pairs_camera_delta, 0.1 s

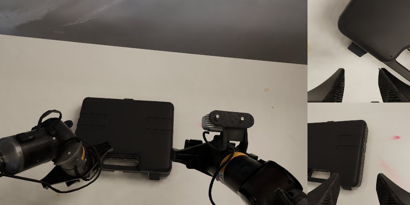R 93 89 574, -25 -12 96, 96 11 27, 41. L -168 168 686, -1 46 89, 84 -47 25, 37. Camera 736, 0 -57 -82

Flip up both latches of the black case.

R: position x=-25 y=+8 z=+21 rotation rx=-5.2 ry=+1.7 rz=-0.6 grip=-1 | L: position x=-1 y=-8 z=-3 rotation rx=+3.7 ry=+4.5 rz=+8.3
